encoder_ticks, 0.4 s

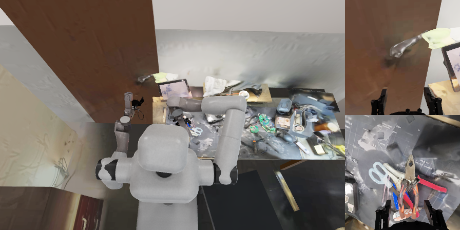R joints 104 16 -122 -95 -2 -37 75, 358 -97 100, 2 -27 -96, -35 90 -26, 62. L joints 1 10 2 -101 -7 28 -5, 567 236 108, 94 -14 -31, -15 -99 0, 70. Camera -164 -32 1217, 48 1 -88, 3 -100 0
3229,2226,663,964,2028,1630,2899,62,2056,2159,2075,896,1966,2365,1988,70

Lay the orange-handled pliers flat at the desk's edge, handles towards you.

3196,2204,614,987,1974,1646,2830,63,2056,2159,2075,896,1966,2365,1988,70
